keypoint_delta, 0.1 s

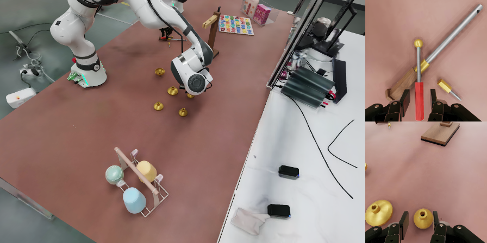R 108 766 803, 6 71 71, 100 0 -9, 41. L -74 811 1388, -1 100 -3, 75 -1 -67, 37. Camera 859, 6 80 59, 100 -7 0

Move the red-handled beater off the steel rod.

R500500500496500500505500500 L497502498470501523524500473
